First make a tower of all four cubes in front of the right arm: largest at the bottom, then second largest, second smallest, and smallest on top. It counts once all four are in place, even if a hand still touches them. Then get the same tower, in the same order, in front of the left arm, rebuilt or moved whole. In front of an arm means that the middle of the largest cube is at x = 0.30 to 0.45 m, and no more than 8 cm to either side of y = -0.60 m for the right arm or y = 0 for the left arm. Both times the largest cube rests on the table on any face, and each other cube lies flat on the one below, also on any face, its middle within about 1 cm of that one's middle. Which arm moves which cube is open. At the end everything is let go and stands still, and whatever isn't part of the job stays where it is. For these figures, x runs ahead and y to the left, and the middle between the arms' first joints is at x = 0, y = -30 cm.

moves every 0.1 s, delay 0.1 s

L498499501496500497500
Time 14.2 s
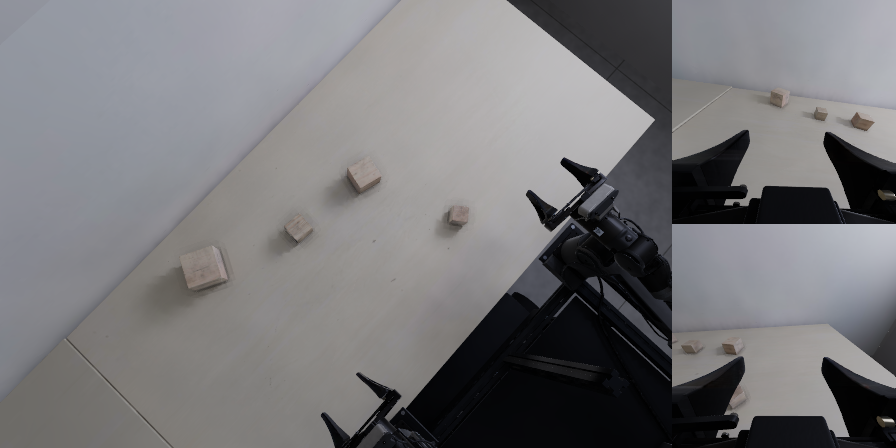C579 R604780325434521573575503567100 L498781218431524568567488573100

L495497503492500494500
L488495508486500490500
L483493512482500487500
L472494520479502485500
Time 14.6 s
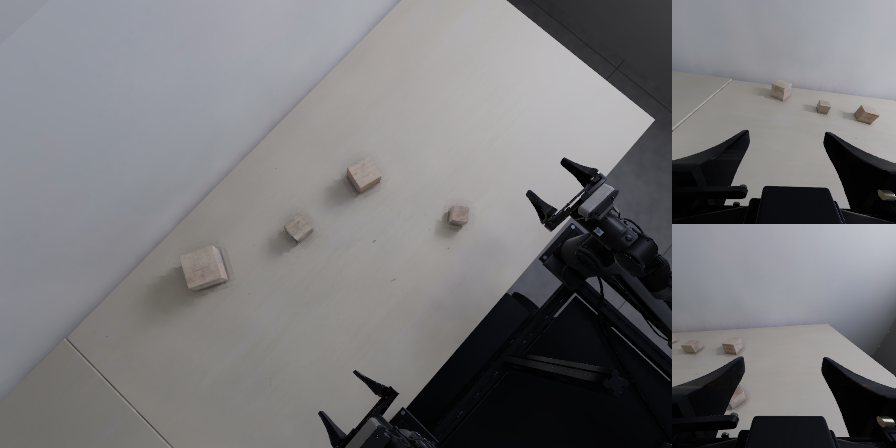C579 R604780325434521573575503567100 L497781219433534566566489574100

L464495527477504483500
L453500536479507483500
L447504543481509483500
L441509547486511486500
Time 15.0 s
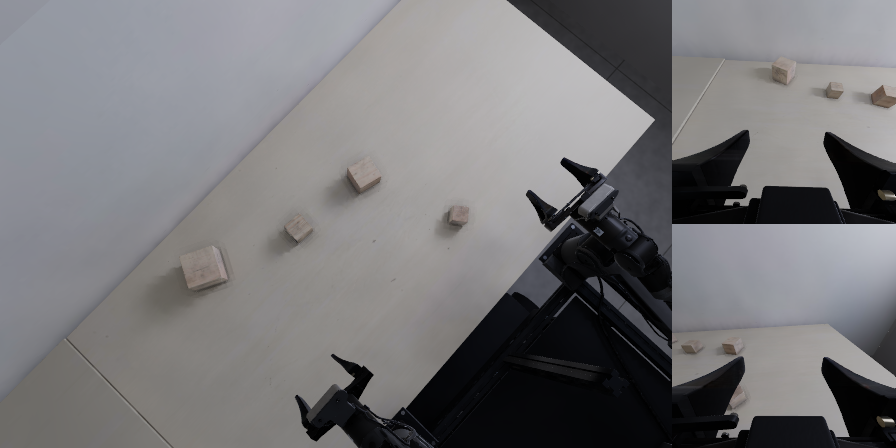C579 R604780325434521573575503567100 L486780226443562555567497574100

L438512549489512488500
L436513549494514492500
L436511550497516495500
L436513549500517498500
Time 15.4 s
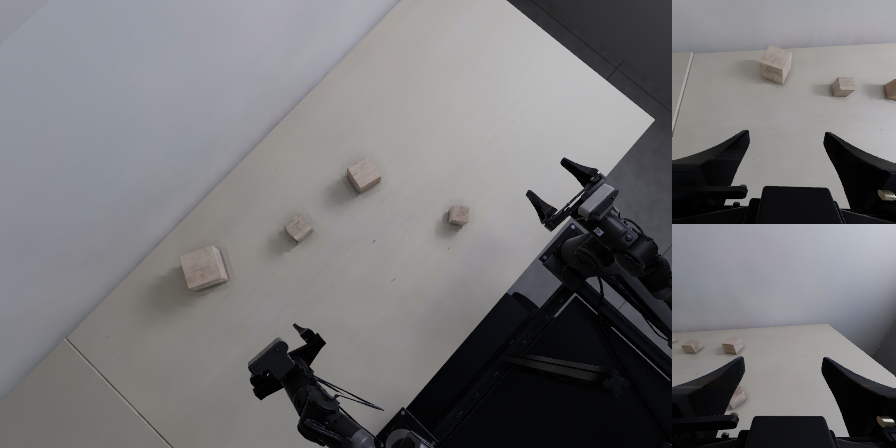C579 R604780325434521573575503567100 L462785244463578550578497563100

L436516548502517500500
L437522545504517502500
L438526543506517503500
L446528536506516504500
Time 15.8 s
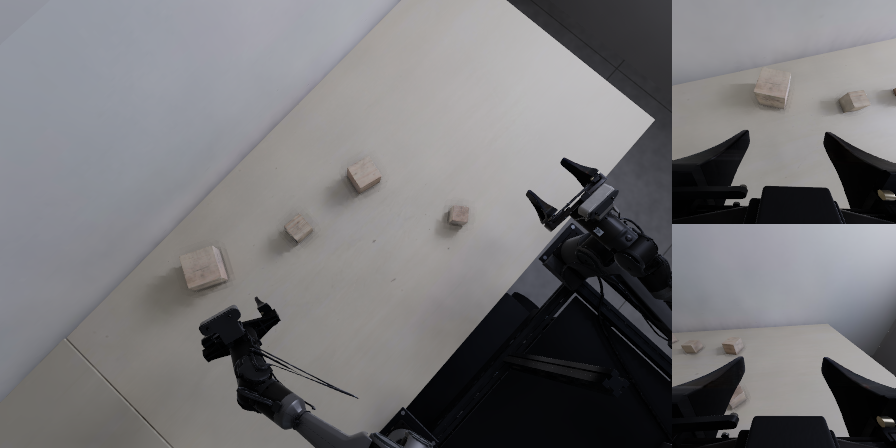C579 R604780325434521573575503567100 L440792260472577557588497547100

L453527531507514504500
L466522523506511503500
L475516517505509503500
L487508510504505501500
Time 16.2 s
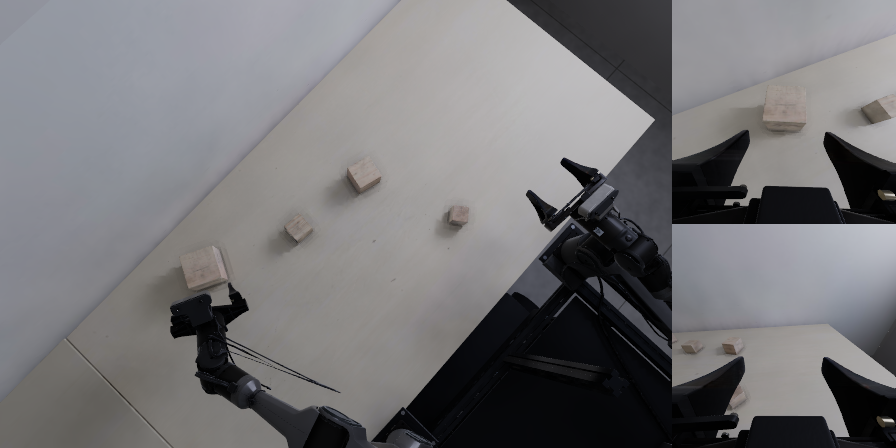C579 R604780325434521573575503567100 L425802268477573564594499535100

L496501506503503500500
L500498504
L501497504
L501497504
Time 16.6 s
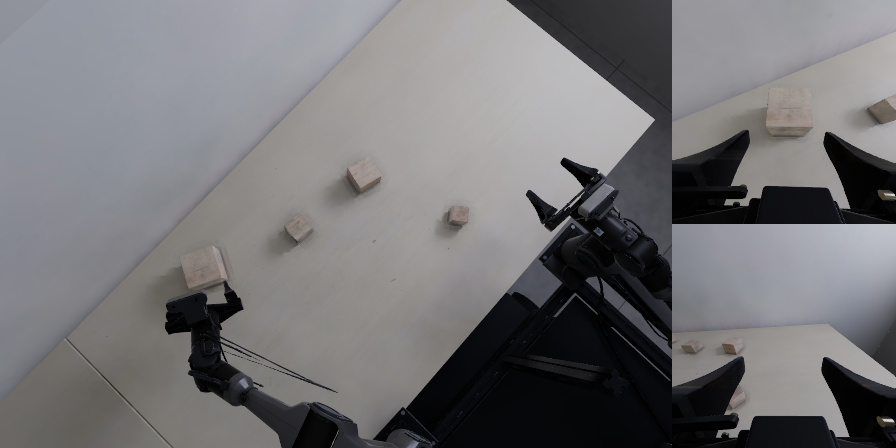C579 R604780325434521573575503567100 L422804270478571567595500531100

L501498503
L501498502
hold
hold
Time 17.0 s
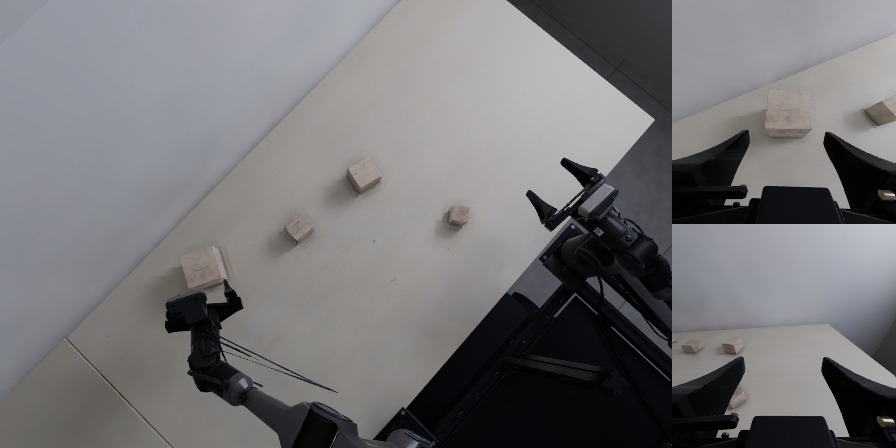C579 R604780325434521573575503567100 L422804270479571568595499531100

hold
hold
L499507508
L497514515500498500500
L495523522
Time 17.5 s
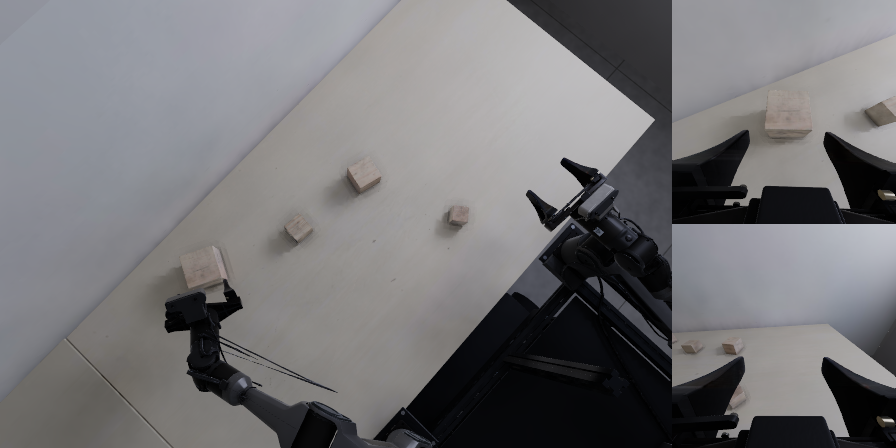C579 R604780325434521573575503567100 L422804271479570568595498531100

L494528527
L492528528
L491526525
L492520520
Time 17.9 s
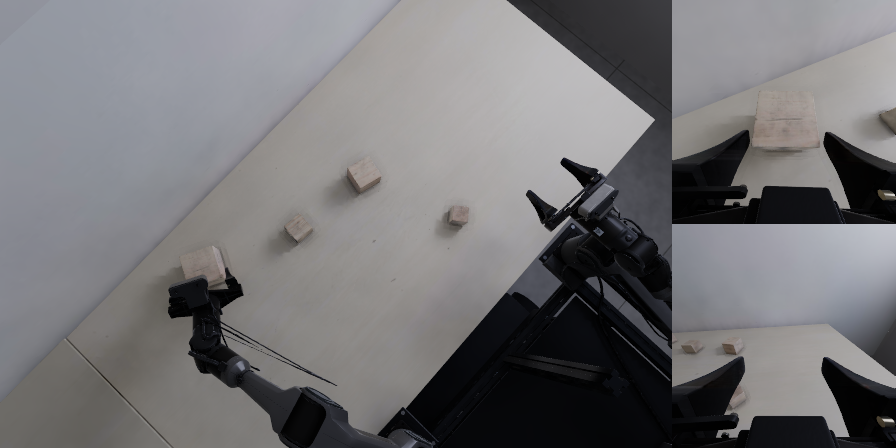C579 R604780325434521573575503567100 L421814279480571568595498530100

L493515516
L496508510
L497502506
L498499503
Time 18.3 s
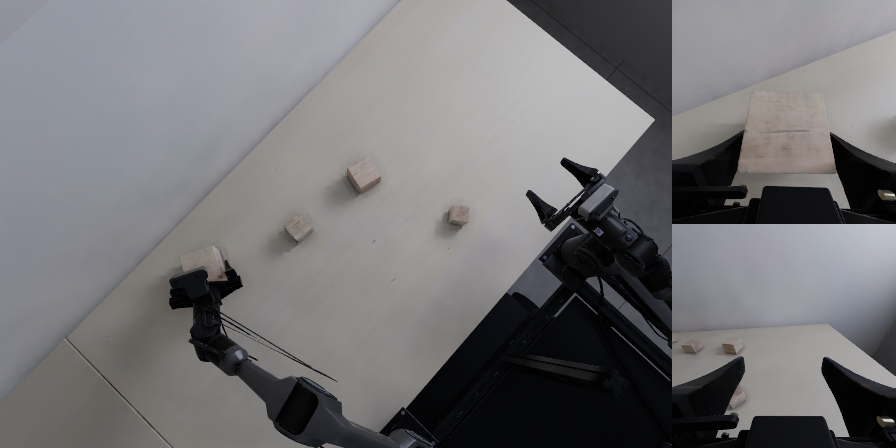C579 R604780325434521573575503567100 L419820283480571568595498530100

L498497503
L499498502
L499498502
L499499502
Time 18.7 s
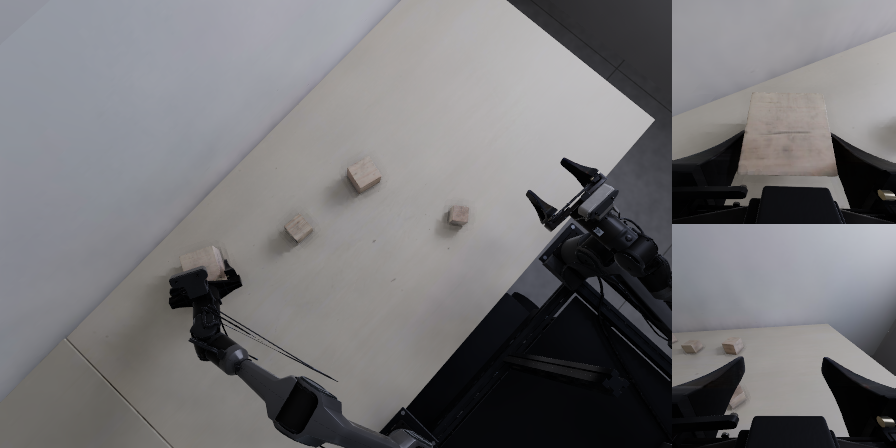C579 R604780325434521573575503567100 L419820283479571568595498531100

hold
hold
hold
hold
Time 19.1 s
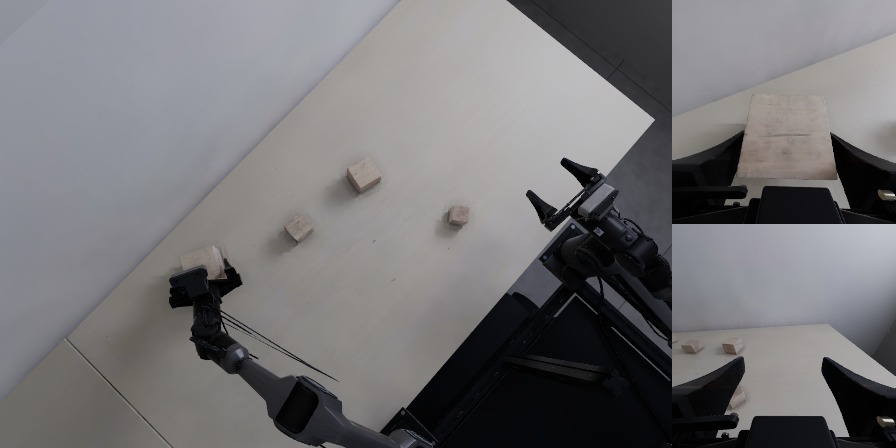C579 R604780325434521573575503567100 L419820284479571567595498532100

hold
L500499500500500500460
L500499500500500500460
L500499500500500500460
L500499500500500500460
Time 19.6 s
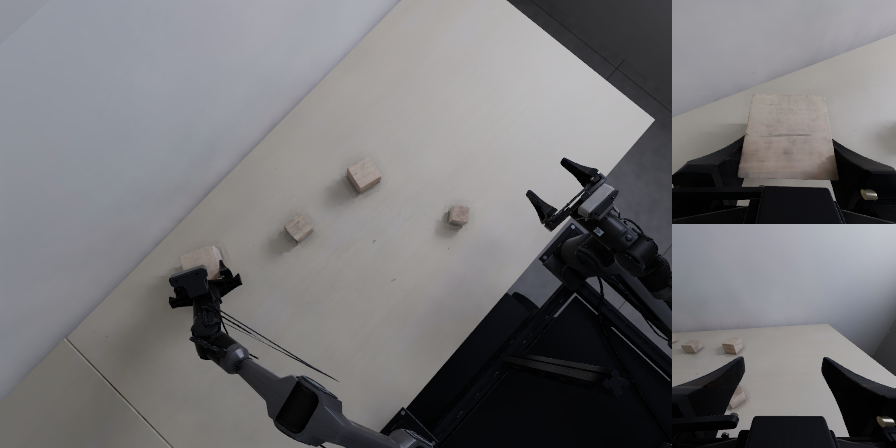C579 R604780325434521573575503567100 L418820284479571567595498532080

L500500500500500500460
L500499500500500500460
L501489498
L502478497
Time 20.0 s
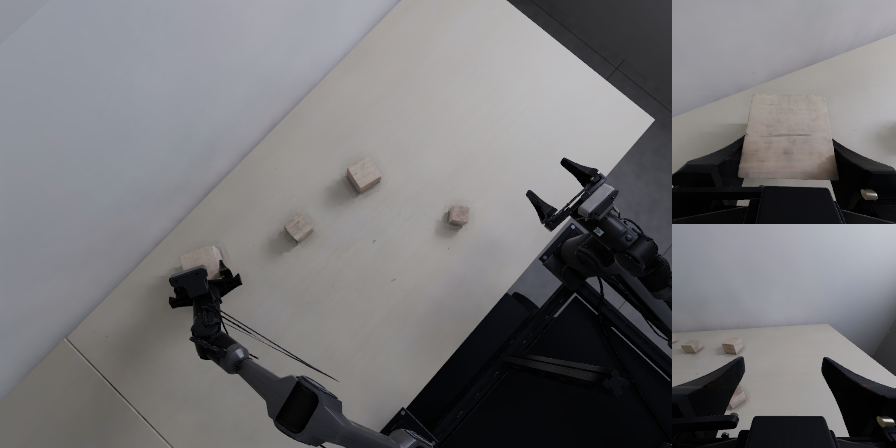C579 R604780325434521573575503567100 L418820284478571567595498532080

L515466506499502500490
L527456516499504501490
L545452530500506501490
L557453539500507502490
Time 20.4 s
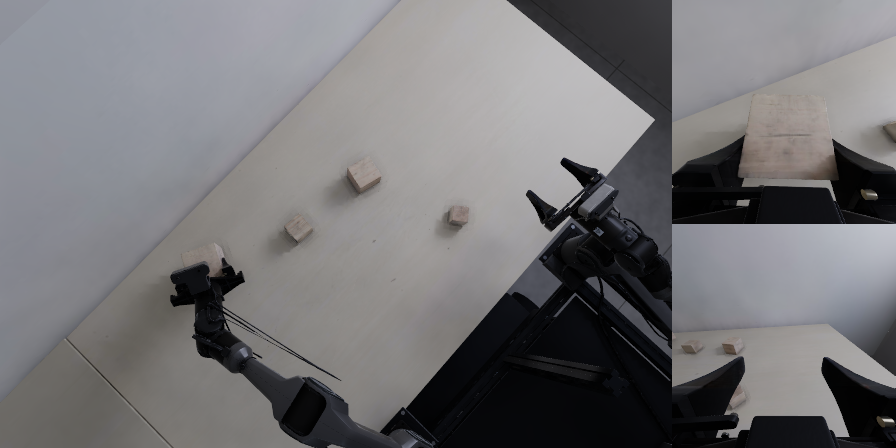C579 R604780325434521573575503567100 L423812286479572566595498532080

L566458541500508502490
L568462540499508502490
L568463535500507503490
L567462531501506503490
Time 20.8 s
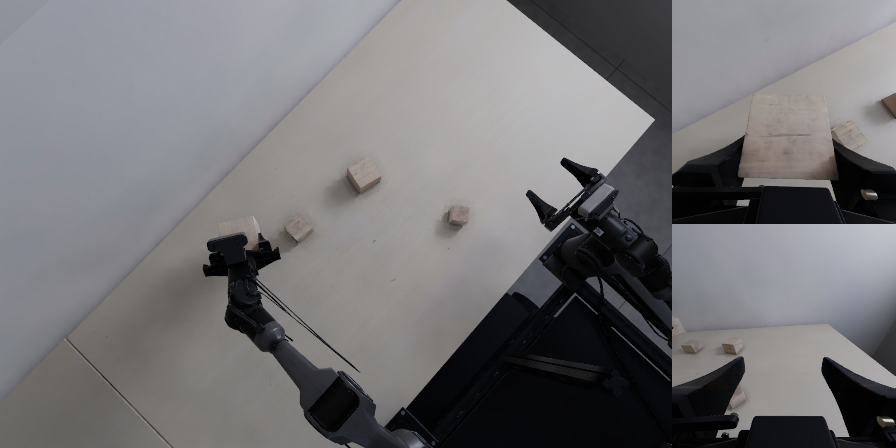C579 R604780325434521573575503567100 L446801299487574566598498521080

L568462527502506504490
L569462525503506504490
L571466525504506504490
L572471526504506503490
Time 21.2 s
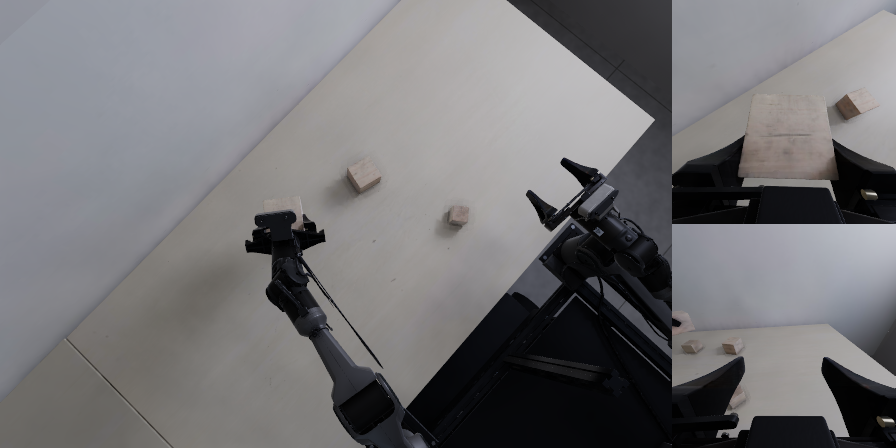C579 R604780325434521573575503567100 L471792309492574567599499512080

L572479530504507503490
L571486533504507503490
L569495537504507502490
L567501540504507502490
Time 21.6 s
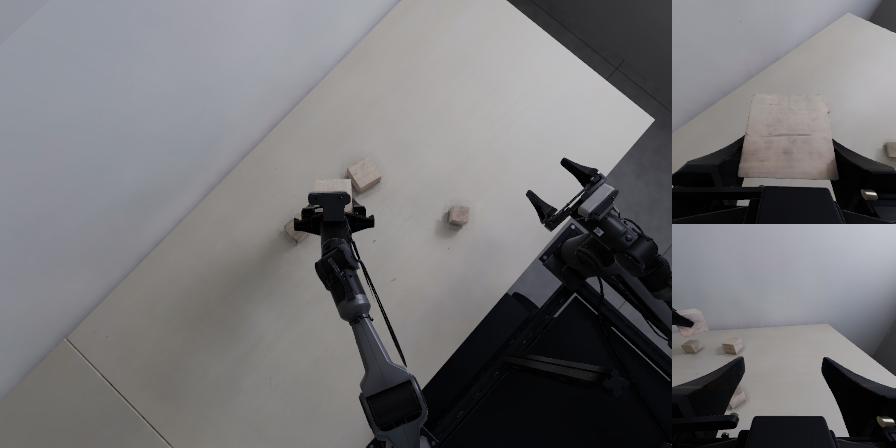C579 R604780325434521573575503567100 L498789318498574567600500502080

L565508542504506501490
L565513542504506501490
L566515539505506501490
L567515537506507501490
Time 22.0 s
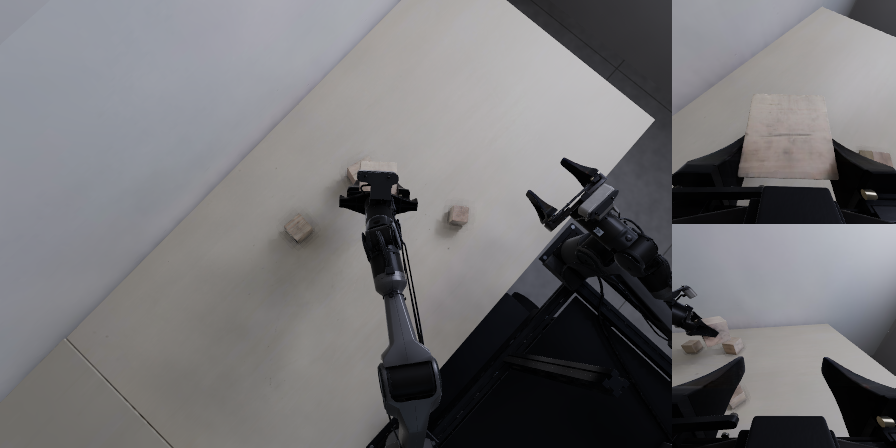C579 R604780325434521573575503567100 L522796330505575566600499494080

L569515532506507500490
L571514529506507500490
L570515524506507499490
L568517521507507499490
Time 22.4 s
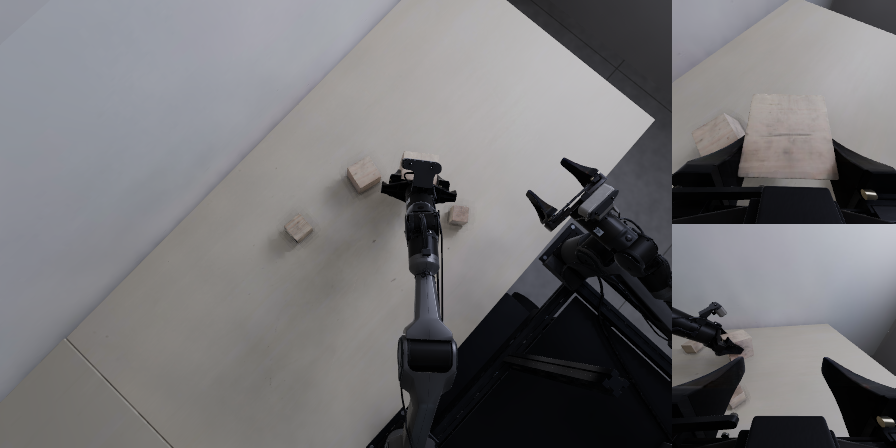C579 R604780325434521573575503567100 L547807338511575565599498485080

L552517516507505500490
L538516514507504500490
L520511511507502500490
L506506511506501500490
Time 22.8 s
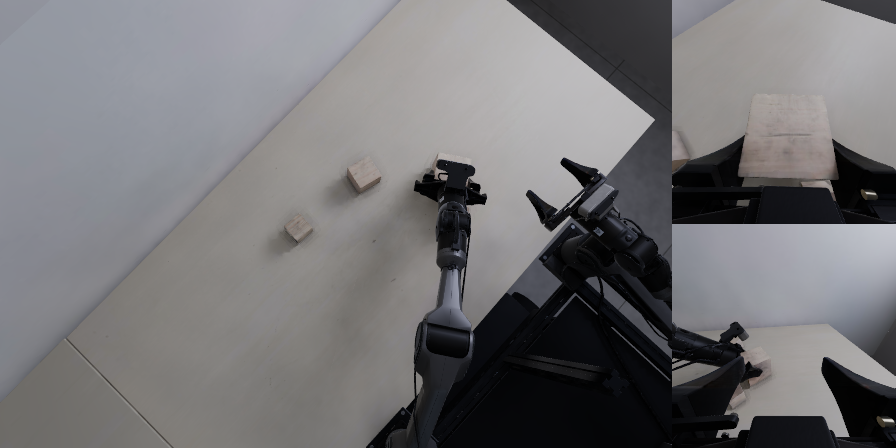C579 R604780325434521573575503567100 L565819339516575564598497479080

L499500510506500500490
L498502507505500500490
L498501505504500500490
L498501504
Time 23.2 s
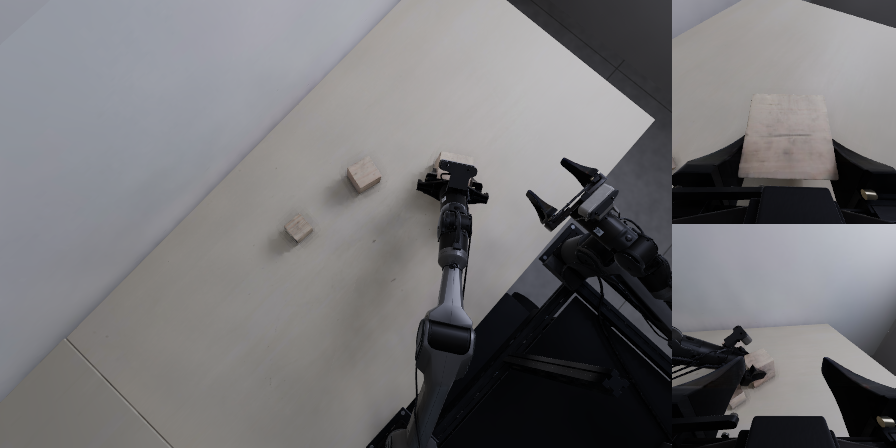C579 R604780325434521573575503567100 L567820341517572567598498479080

L497501503
L497500502
L497500502
L497501502
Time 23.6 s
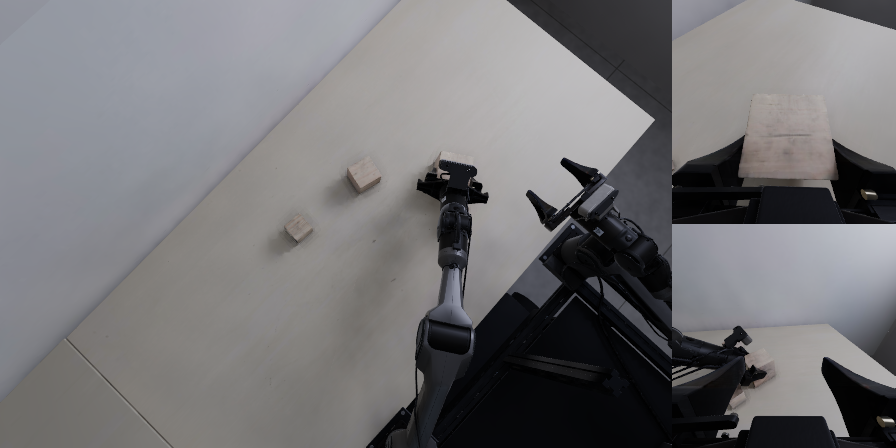C579 R604780325434521573575503567100 L567820341517572568598498479080

L498500502
L498501502
L498501501
L498501501
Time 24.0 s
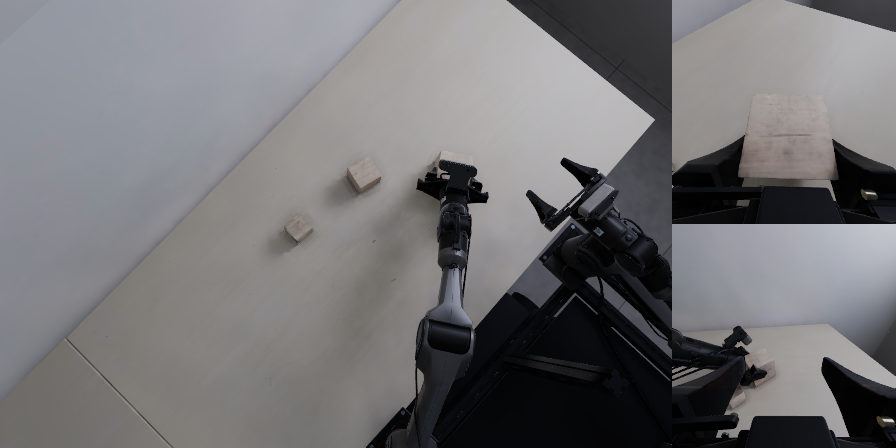C579 R604780325434521573575503567100 L567820342517571569598498479080

L498501500
L498501500
hold
hold
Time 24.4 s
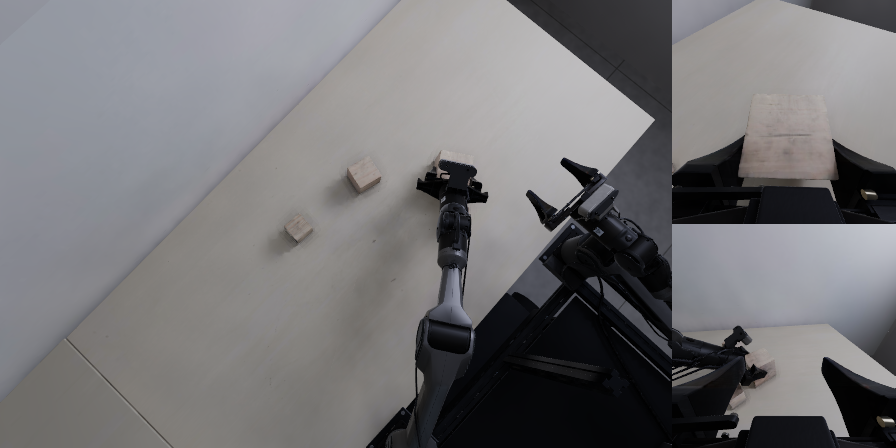C579 R604780325434521573575503567100 L567820342517570569598498479080

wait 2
R500500500500500500486 L499501500499500501520
R500500500500500500486 L499501500499500501520
R500500500500500500493 L499500500499500500516
hold
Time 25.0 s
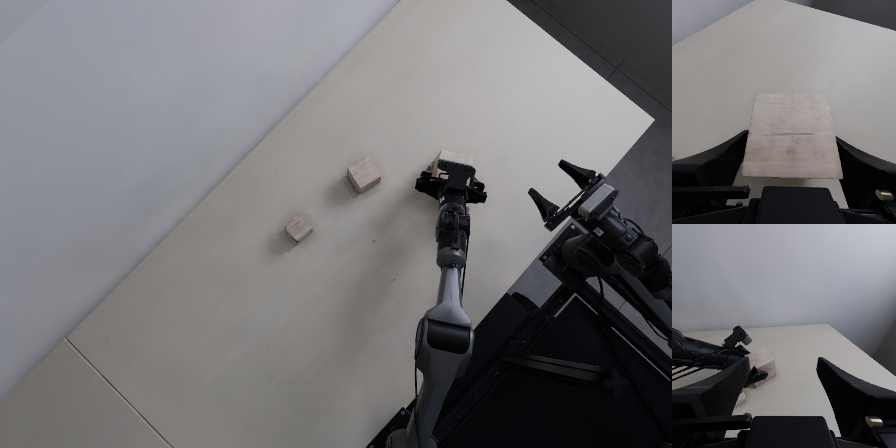C579 R604780325434521573575503567087 L566820342516571569598499479098

L504499499
L504500499
L503500498
L500492489
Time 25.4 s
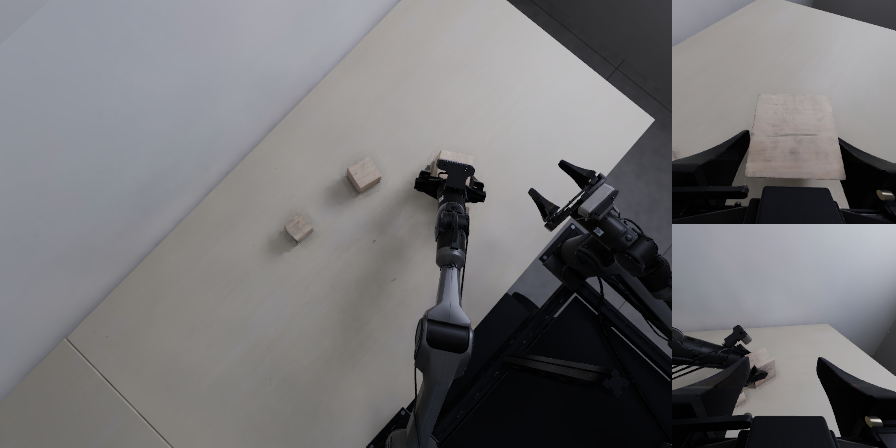C579 R604780325434521573575503567086 L565820342516571569598499479099

L497483480
R495500500495498497500 L488472466501499500500
R490500499490496494500 L481463458503498500500
R481500500484494489500 L465457457503495499500
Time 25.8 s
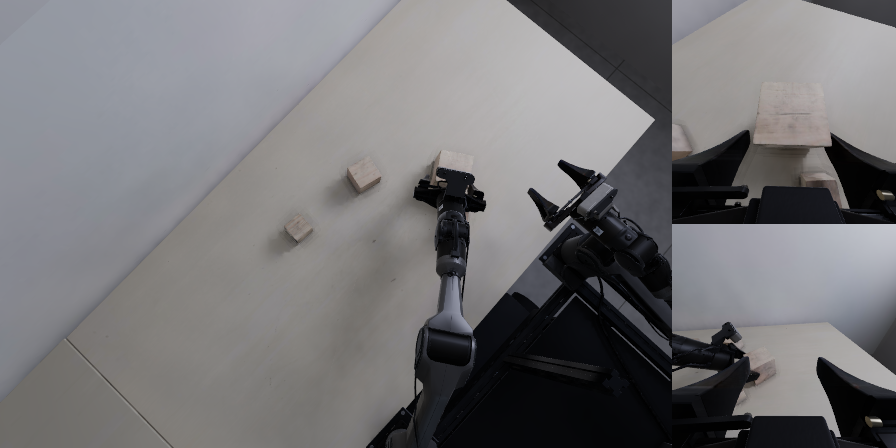C579 R603780325434524571574504567086 L564816334516573567598498479099

R473500501479492486500 L450455459503491499500
R461501504476492482500 L435456467503487499500
R451502507475493480500 L429458472503485499500
R440503511477496479500 L426461475503483499500
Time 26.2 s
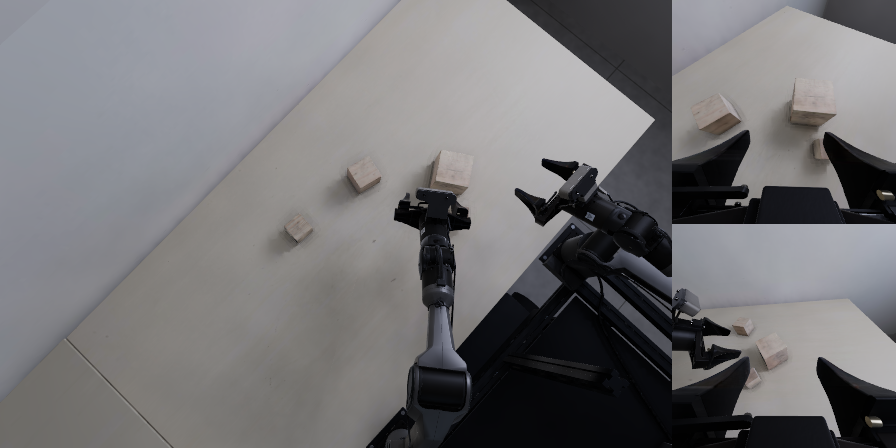C579 R596780324434548558569509572086 L550803322511571569599498486099

R433504515479499479500 L425464474502483499500
R426507516483501481500 L426466469501483499500
R423510515485503484500 L428468465501483500500
R421513513489505487500 L432469460501483500500
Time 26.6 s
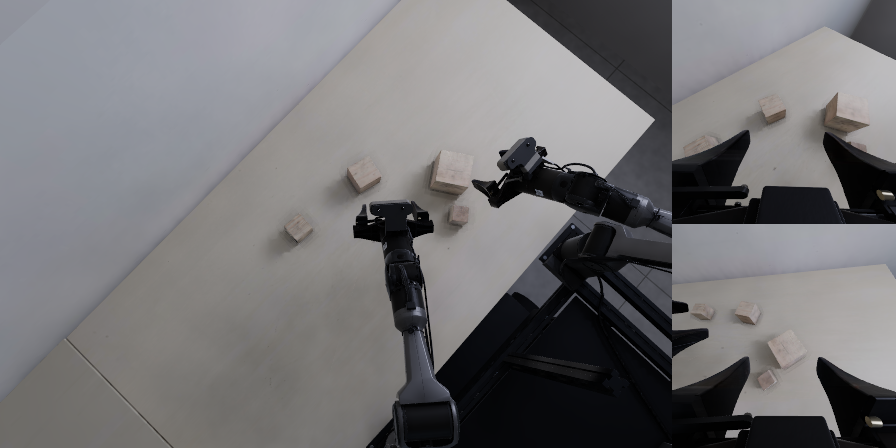C579 R572781329449578538569511571086 L522788314496568573600497508099

R422514513492507489500 L434471457501482499500
R424520510494508491500 L442475456501484499500
R426526507495509491500 L450478458500485500500
R430534502497509492500 L464485465500489500500
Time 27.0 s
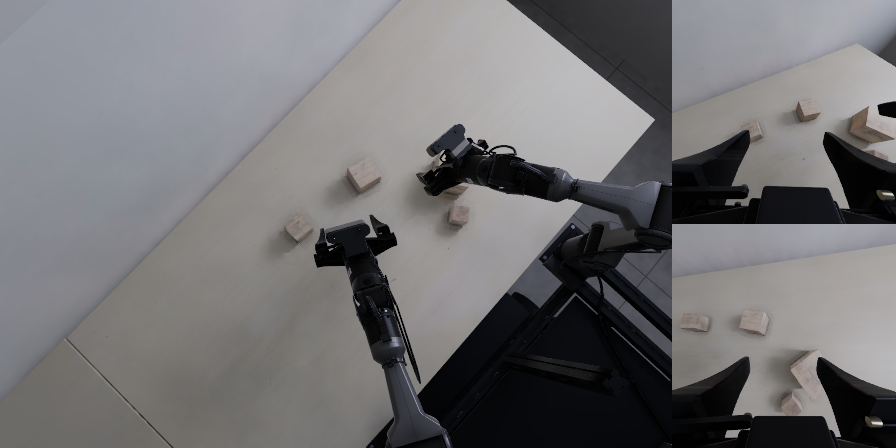C579 R544787333462587532575509565086 L500777301482567572596496528099

R433540498498510492500 L474490472500491500500
R444541495499509493500 L486496483499495500500
R454540493500509494500 L494500490
R468532494501507495500 L498502494
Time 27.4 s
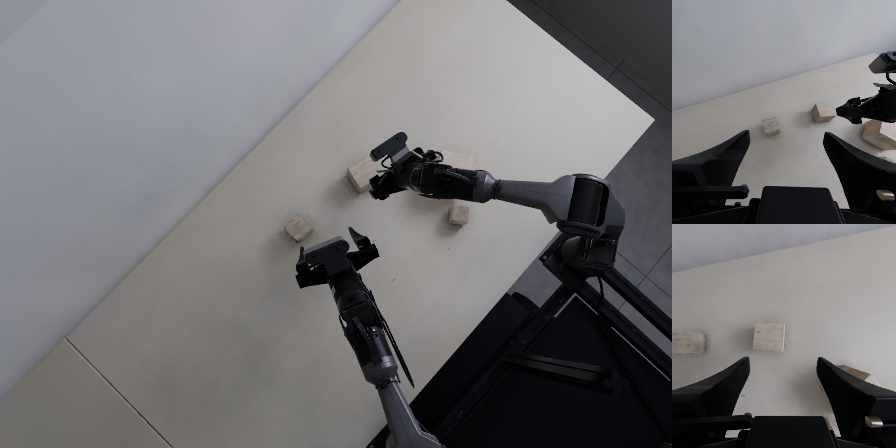C579 R522801332473591532582504557086 L491773294475566571593495537099

R478524496502506496500 L499501496
R489512499502503498500 L500501497
R496503501 L500501497
R499499502 L500502497
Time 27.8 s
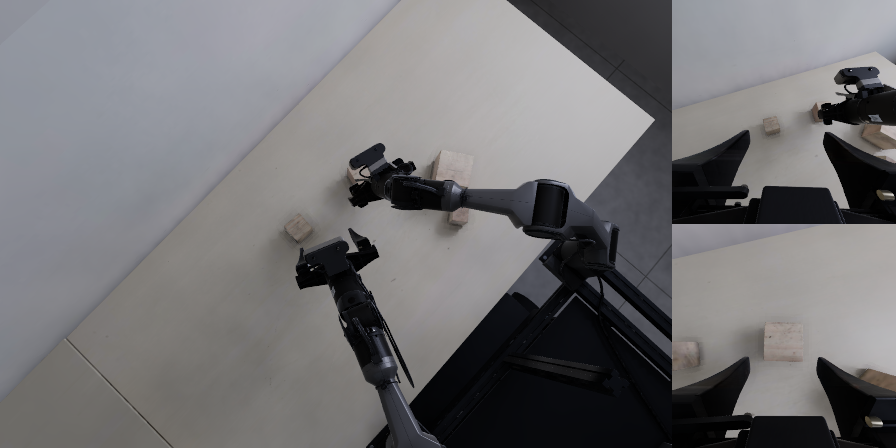C579 R514810330478592534585501553086 L491773293475567570593496537099

R500497502 L500501498
R500498502
hold
hold
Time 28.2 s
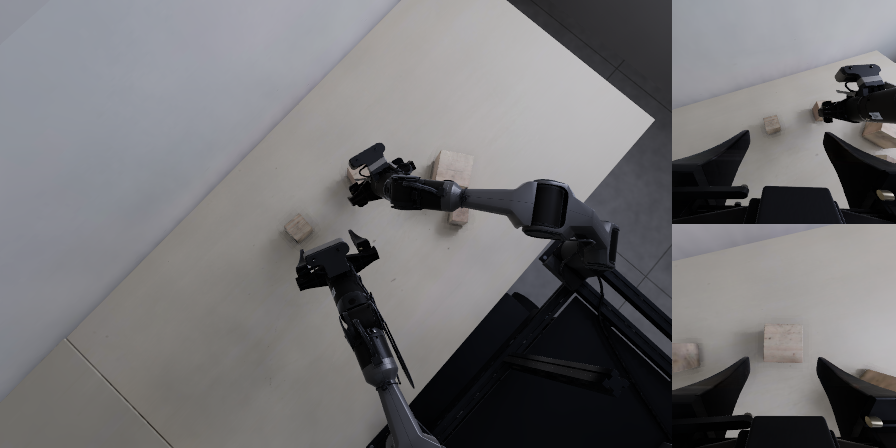C579 R514810331478591535585500552086 L491773293475567570593496537099

hold
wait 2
R496510505
R493520512500502500500
R490530516
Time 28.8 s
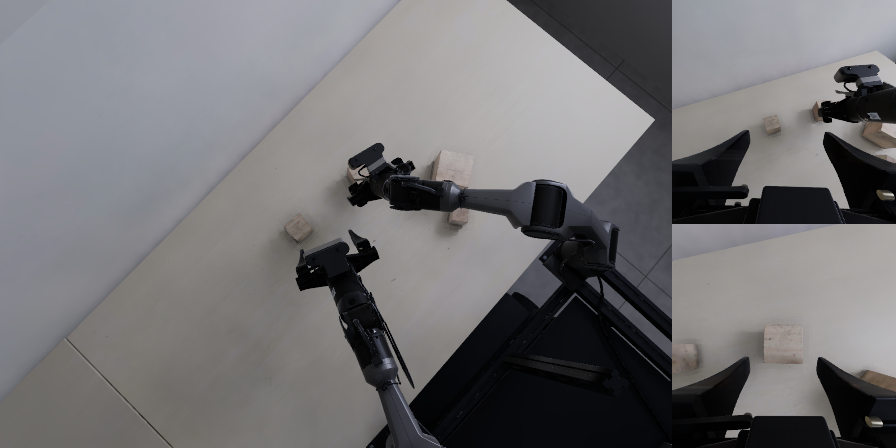C579 R514811331479591535585499552086 L491773293475567570593496537099

R488536519
R489531518
R491524515
R494512510
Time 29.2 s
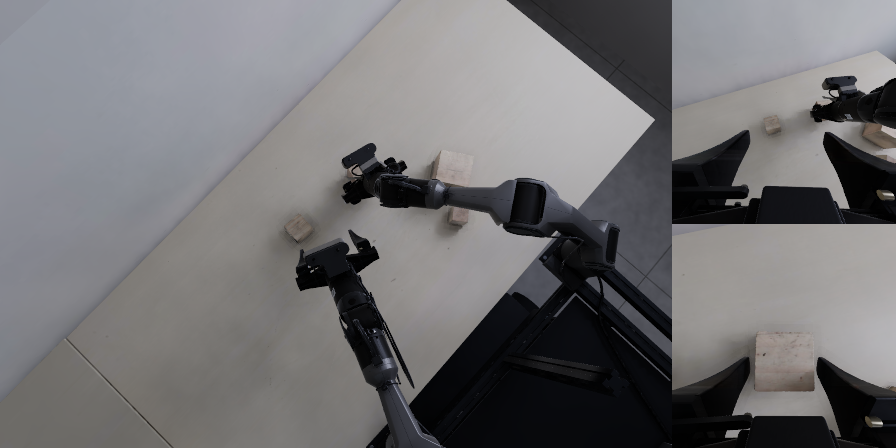C579 R511823335481592535586498551086 L491773293475567570593496537099

R495503506
R496498505
R496497504
R497498504
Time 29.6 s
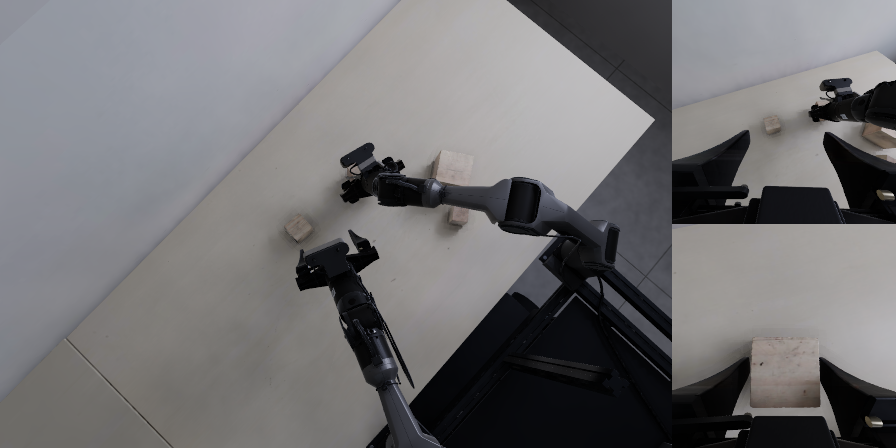C579 R510825336481592535586498551086 L491773293475567570593496537099

R498499504
R499499504
R499499502
hold
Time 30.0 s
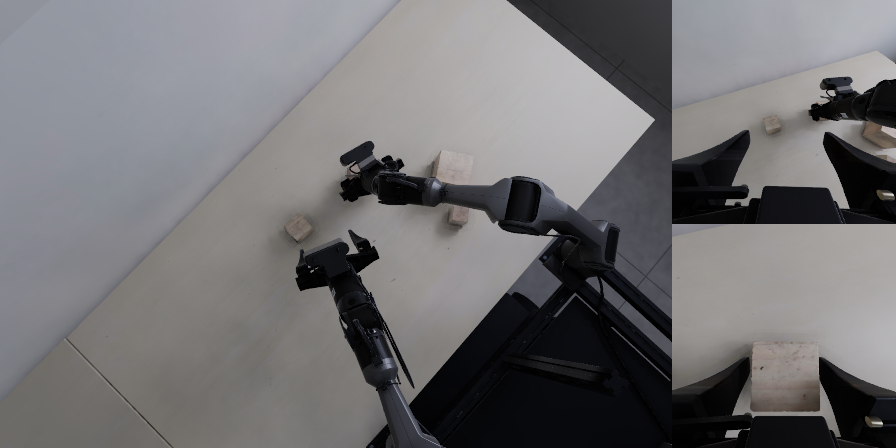C579 R510825337479591535586500551086 L491773293475567570593496537099

hold
hold
R500500500500500500460 L500500500500500500476
R500500500500500500460 L500500500500500500476
R500500500500500500460 L500500500500500500489
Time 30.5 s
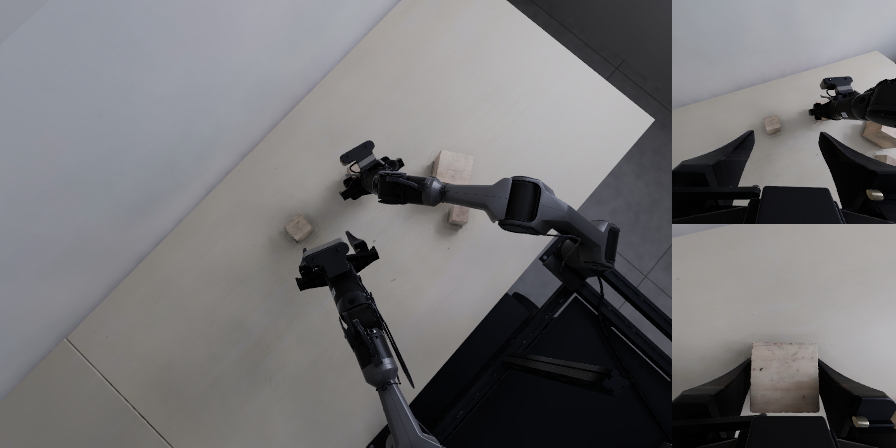C579 R510825337479591535586500551066 L491773293475567570593496537081

R500500500500500500460
R500500500500500500460
R500500500500500500460
R501489497
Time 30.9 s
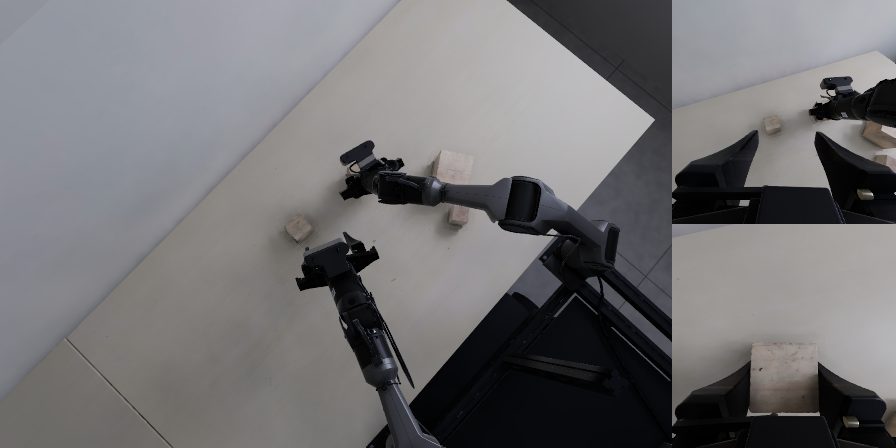C579 R510825337479591535586500551061 L491773293475567570593496537075

R502478495499499500490
R514464497498494498490
R525451499497489497490
R535449501496483497490
R542455503496480497490
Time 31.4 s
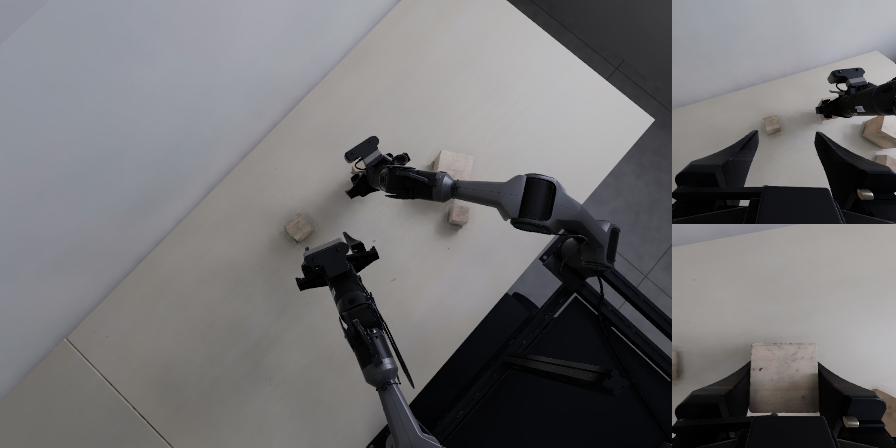C579 R514815336478592532582499558061 L491773293475567570593496537075

R540466501497480498490 L500508504502500498500
R536474499497482499490 L499516508504500496500
R538478498498480501490 L499525517506500495500
R543479499498478502490 L499532525508499495500
